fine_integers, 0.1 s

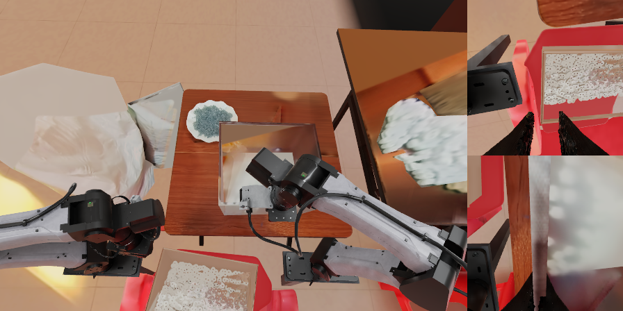R 129 -161 152, 13 5 -99, 99 4 13, 3. L 19 170 105, -10 -13 -99, -12 -98 15, 25. Camera -102 -46 836, 48 -1 -88, 3 -100 2
12853,-16053,15247,21288,22189,1975,314,1863,16954,10464,29913,-1901,-1435,2531

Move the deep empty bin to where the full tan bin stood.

11885,-16343,13575,21409,21798,1186,0,1857,16979,10456,29927,-1903,-1443,2624
